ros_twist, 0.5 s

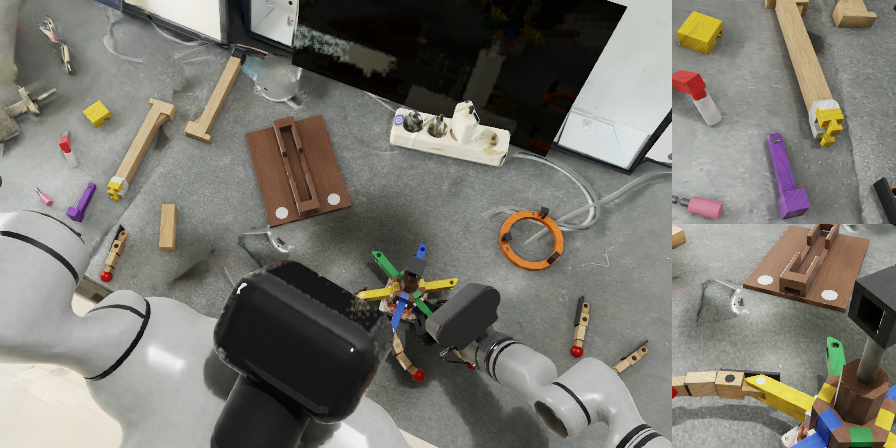R 282 -60 53, 24 59 -77, 93 -37 1, 12. L 90 515 59, 49 -11 -87, 2 -99 14, 36. Camera 2 -65 1013, 32 19 -93, 51 -86 0

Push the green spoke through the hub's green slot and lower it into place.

right_twist: {linear: {x: 0.000, y: 0.000, z: 0.000}, angular: {x: 0.00, y: 0.00, z: 0.00}}
right_gripper: {position: 0.000}
left_twist: {linear: {x: -0.011, y: 0.026, z: -0.004}, angular: {x: 0.12, y: 0.01, z: 0.20}}
left_gripper: {position: 0.036}
